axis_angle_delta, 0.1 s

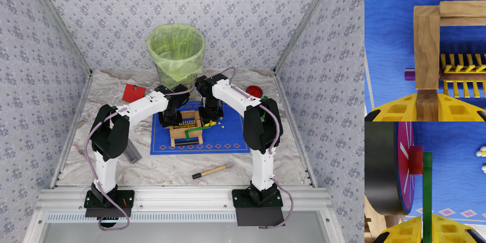R 316 -122 92, -15 -1 -99, 10 -99 -1, 8. L 317 55 76, 7 1 -100, 10 -99 0, 16. Camera -112 -2 853, 50 0 -87, 0 -100 -1

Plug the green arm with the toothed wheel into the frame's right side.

right position: -0.1 0.1 0.0; rotation: 0.56 -0.83 0.03 1.8; gripper: 0.0
left position: 0.0 0.0 0.0; gripper: 0.0
